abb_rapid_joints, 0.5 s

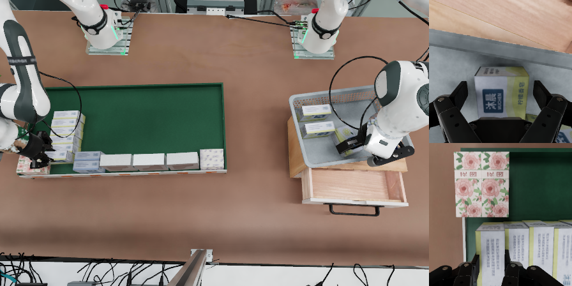R joints 6 24 -11 -106 6 130 80, 637 -569 153, -1 -2 -100, -100 -5 1, 33. L joints 2 14 -4 -109 1 122 -22, 609 506 237, 0 0 -100, 32 -95 0, 88. Camera 880 48 1071, -32 -1 -95, -2 100 0
T_ROB_R: MoveAbsJ [5.9,24.2,-11.0,-105.6,6.1,130.1,79.6], vmax, fine, tool0;
T_ROB_R: g_MoveTo 33.5;
T_ROB_L: MoveAbsJ [2.4,13.9,-3.6,-109.2,1.0,122.4,-22.0], vmax, fine, tool0;
T_ROB_L: g_MoveTo 87.8;

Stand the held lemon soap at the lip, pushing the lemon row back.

T_ROB_R: MoveAbsJ [6.0,24.3,-11.0,-104.9,5.8,129.3,79.6], vmax, fine, tool0;
T_ROB_R: g_MoveTo 0.4;
T_ROB_L: MoveAbsJ [2.4,15.4,-3.5,-107.9,1.1,122.4,-22.3], vmax, fine, tool0;
T_ROB_L: g_MoveTo 88.1;
